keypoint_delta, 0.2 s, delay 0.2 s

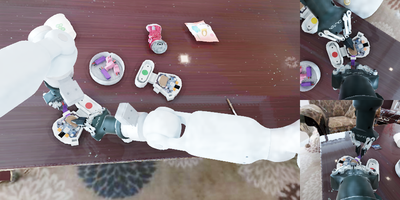R -72 834 314, -78 58 23, 29 1 96, 0. L -106 841 359, 0 100 0, -80 0 -60, 14. Camera 866, 17 89 43, 98 -19 0

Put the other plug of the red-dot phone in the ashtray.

R502503500502502501502502501 L488499516512499507490499491
